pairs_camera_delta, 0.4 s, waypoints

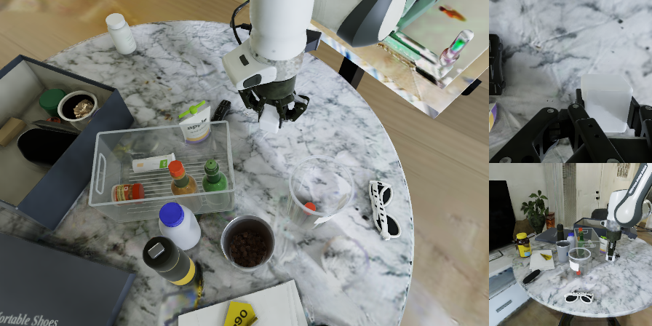R 58 -95 680, 2 44 90, 93 31 -18, 42. Camera 630, 0 -46 -89

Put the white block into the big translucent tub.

position x=+50 y=+46 z=-174 rotation rx=-0.6 ry=-0.6 rz=+1.6 grip=-41
